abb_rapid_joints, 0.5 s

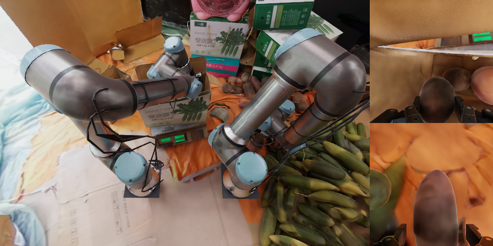R joints 33 -60 145 -164 -93 -14, 261 -400 54, -15 14 -98, 67 75 1, 87. L joints 53 -85 123 -139 -101 -49, 447 -13 306, 5 -27 -96, -17 95 -27, 54. Camera -198 5 1128, 47 3 -88, 1 -100 -2
T_ROB_R: MoveAbsJ [33.4,-59.6,144.9,-163.8,-92.9,-14.4], vmax, fine, tool0;
T_ROB_R: g_MoveTo 86.8;
T_ROB_L: MoveAbsJ [52.7,-85.0,122.6,-139.4,-100.9,-48.7], vmax, fine, tool0;
T_ROB_L: g_MoveTo 53.9;

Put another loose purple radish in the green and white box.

T_ROB_R: MoveAbsJ [33.3,-58.0,145.1,-165.4,-92.9,-14.6], vmax, fine, tool0;
T_ROB_R: g_MoveTo 87.5;
T_ROB_L: MoveAbsJ [52.6,-84.5,122.9,-140.2,-100.9,-48.7], vmax, fine, tool0;
T_ROB_L: g_MoveTo 13.6;
